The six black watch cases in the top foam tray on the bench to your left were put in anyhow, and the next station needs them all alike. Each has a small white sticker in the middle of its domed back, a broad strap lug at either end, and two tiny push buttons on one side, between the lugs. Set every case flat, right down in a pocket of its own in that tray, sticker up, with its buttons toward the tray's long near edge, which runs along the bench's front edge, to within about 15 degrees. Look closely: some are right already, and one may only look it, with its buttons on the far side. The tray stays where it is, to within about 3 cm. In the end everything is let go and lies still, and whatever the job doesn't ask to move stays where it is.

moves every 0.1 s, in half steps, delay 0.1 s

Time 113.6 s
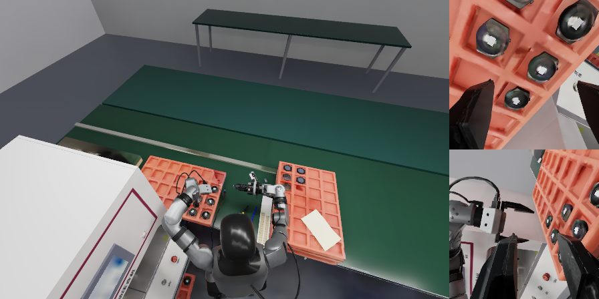C551 R515729369402510516513596525033e569726325 L464743355499600499530499404069e450686313

done
